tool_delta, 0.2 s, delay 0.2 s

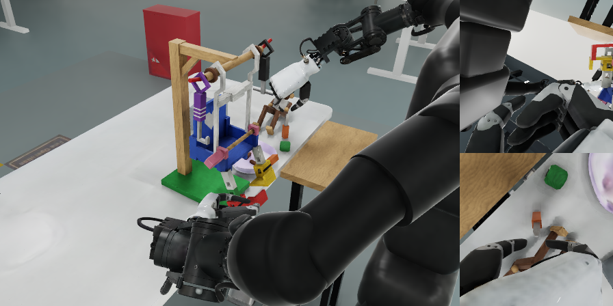R 177 591 1135, -2 99 10, -96 1 -28, 24, tips -3 107 203, -6 155 208, -16 119 142, -33 121 143, -50 129 144. L 48 542 647, 85 -4 52, -48 34 81, 27, tips 41 107 199, 44 158 202, 41 120 137, 59 124 134, 77 131 132. Camera 686, 1 55 84, 100 -1 0

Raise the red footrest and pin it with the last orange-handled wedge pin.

R504500527500500500508t500500500i500500500r500500500 L500500500500500500508t500500500i500499500
